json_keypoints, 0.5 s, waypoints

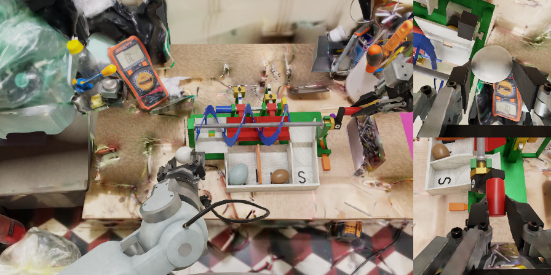R 505 -270 163, -1 64 -77, 100 3 1, 17. L 414 101 119, 72 2 -69, -24 94 -23, 41. Camera 103 46 844, 44 1 -90, 1 -100 -1
{"right": {"points": [506.0, -347.3, 254.7, 486.0, -270.8, 162.5, 523.4, -269.8, 162.8]}, "left": {"points": [326.9, 99.5, 201.7, 406.4, 130.0, 111.8, 420.9, 72.8, 125.7]}}

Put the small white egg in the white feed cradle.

{"right": {"points": [506.1, -347.5, 254.6, 494.8, -270.7, 162.6, 514.7, -270.2, 162.7]}, "left": {"points": [325.4, 70.2, 200.4, 412.6, 72.8, 117.5, 415.8, 53.7, 122.7]}}
